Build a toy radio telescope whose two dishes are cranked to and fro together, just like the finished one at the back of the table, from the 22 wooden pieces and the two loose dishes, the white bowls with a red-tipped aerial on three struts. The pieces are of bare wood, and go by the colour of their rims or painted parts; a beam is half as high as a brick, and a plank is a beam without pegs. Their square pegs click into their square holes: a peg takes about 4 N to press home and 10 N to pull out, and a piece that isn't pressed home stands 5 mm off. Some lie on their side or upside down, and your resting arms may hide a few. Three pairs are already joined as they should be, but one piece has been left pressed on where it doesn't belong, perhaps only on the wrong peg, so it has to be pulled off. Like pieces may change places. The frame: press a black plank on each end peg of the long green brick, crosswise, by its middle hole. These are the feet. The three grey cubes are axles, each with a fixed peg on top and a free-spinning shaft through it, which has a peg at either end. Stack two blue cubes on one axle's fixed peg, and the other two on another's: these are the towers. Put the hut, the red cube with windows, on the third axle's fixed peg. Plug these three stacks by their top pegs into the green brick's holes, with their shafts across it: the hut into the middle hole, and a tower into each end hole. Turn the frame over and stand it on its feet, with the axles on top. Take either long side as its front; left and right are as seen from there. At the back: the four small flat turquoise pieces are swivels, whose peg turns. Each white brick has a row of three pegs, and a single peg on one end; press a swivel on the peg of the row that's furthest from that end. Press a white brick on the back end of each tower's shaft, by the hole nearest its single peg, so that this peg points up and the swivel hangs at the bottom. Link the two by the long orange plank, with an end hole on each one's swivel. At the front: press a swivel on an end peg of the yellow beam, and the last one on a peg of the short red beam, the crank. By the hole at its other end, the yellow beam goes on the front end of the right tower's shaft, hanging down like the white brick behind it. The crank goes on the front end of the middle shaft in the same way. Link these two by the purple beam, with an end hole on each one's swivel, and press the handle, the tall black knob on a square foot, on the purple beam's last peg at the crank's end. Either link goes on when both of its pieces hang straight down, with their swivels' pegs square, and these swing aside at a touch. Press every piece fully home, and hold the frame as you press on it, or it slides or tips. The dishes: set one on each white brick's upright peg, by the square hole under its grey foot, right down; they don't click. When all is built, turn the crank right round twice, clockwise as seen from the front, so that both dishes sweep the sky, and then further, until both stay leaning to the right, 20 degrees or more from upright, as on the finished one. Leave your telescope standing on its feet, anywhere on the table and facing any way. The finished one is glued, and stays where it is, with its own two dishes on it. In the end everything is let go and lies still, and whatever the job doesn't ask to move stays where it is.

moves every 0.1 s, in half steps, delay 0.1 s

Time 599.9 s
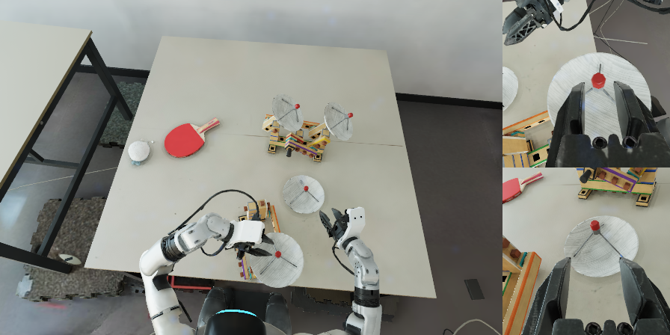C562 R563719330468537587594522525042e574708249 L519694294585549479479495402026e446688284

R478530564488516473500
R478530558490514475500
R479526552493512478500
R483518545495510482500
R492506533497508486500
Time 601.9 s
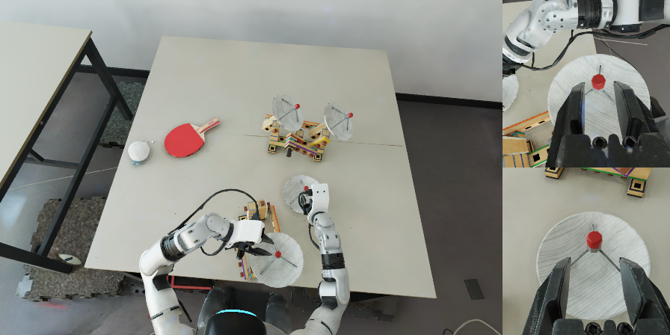C562 R554734350490552585599502510042e561710269 L519694294585549479479495402026e446687284

R496490504
R498496502
hold
hold
R499510512
R499518520502502500500
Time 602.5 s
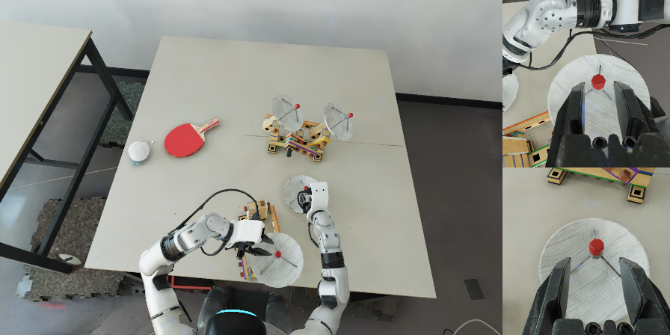C562 R553732351490551585599501511042e560709270 L519694294585549479479495402026e446687284

R504524524502506500500
R507524520502506498500
R505516514
R507514510
R505512510
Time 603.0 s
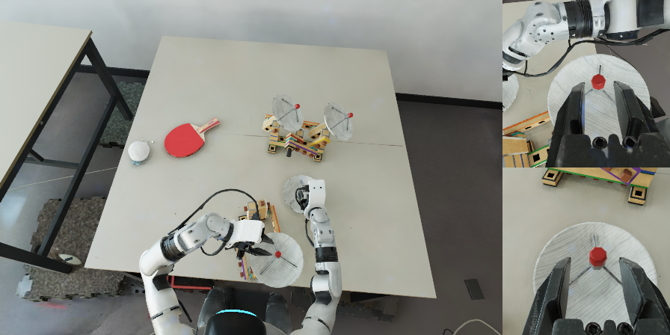C562 R553736355492550586600501508042e555709273 L519694294585549479479495402026e446687284

R503514512502502498500
R503516512
R503516512
R505510508
R506506502500502498460
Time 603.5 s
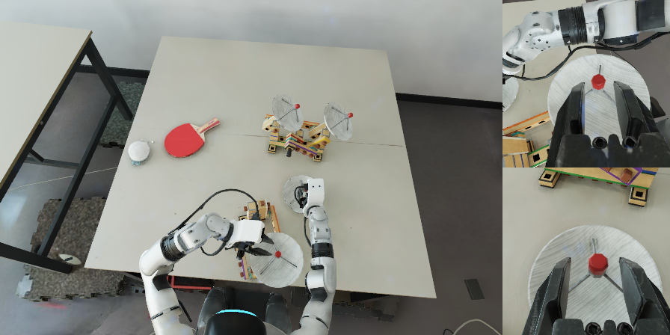C562 R553739357493550587600501507042e552708275 L519694294585549479479495402026e446687284

R504504500500500498460
R500502500500500498472
R500502498500500498485
R500502498500500498485
R498502498500500500485
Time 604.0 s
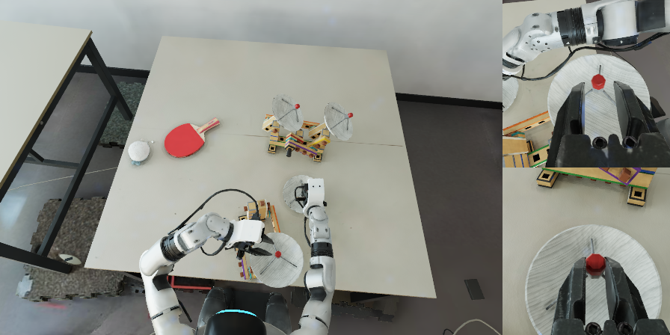C562 R553739358493549587600501507016e552707276 L519694294585549479479495402026e446687284

R502502500
hold
R502504500
hold
hold
